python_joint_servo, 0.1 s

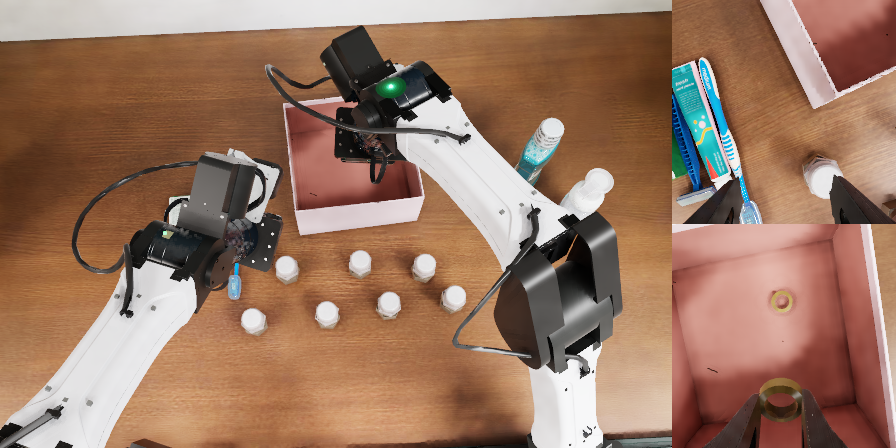R joints 29 122 111 -61 8 33, 438 -35 145, 32 2 -95, -8 -100 -5, 19. L joints -21 81 55 -35 -1 0, 323 128 138, 47 -17 -87, -35 -94 0, 43. Camera 18 17 894, 37 0 -93, -4 -100 -2
right.servo_j([0.499, 2.125, 1.935, -1.059, 0.139, 0.575])
right.gripper.move(0.019)
left.servo_j([-0.366, 1.405, 0.968, -0.614, -0.011, 0.002])
left.gripper.move(0.043)

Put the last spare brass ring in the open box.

right.servo_j([0.504, 2.214, 1.988, -1.002, 0.136, 0.416])
right.gripper.move(0.005)
left.gripper.move(0.044)
